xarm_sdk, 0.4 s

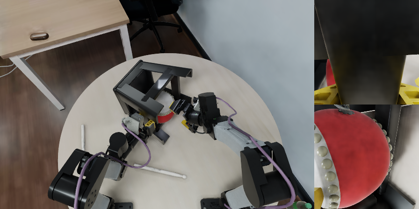R 362 -69 101, 47 62 -63, -32 -55 -77, 94. L 334 63 140, 82 -57 -7, -56 -82 13, 40. Camera -34 17 889, 50 0 -87, -4 -100 -2
right.set_servo_cartesian([361.7, -68.6, 100.6, -129.3, -3.3, -34.6])
right.set_gripper_position(850)
left.set_servo_cartesian([333.9, 63.1, 139.6, 119.0, -81.5, 26.2])
left.set_gripper_position(362)

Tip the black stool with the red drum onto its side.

right.set_servo_cartesian([341.2, -89.6, 83.3, -133.3, -0.5, -35.6])
right.set_gripper_position(848)
left.set_servo_cartesian([334.0, 63.2, 139.6, 118.8, -81.5, 26.5])
left.set_gripper_position(0)
